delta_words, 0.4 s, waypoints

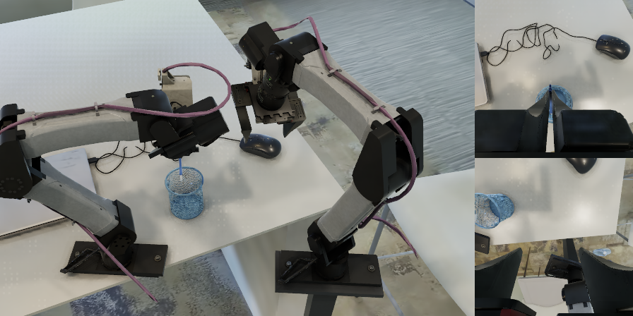R 59 712 773, -16 91 39, 96 6 27, 86. L -126 731 768, -8 52 85, 100 2 8, 3. Camera 938, 0 71 70, 100 0 0

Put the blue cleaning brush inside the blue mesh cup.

R right 0 tipaway 0 open 1 L right 3 down 58 tipright 1 close 3
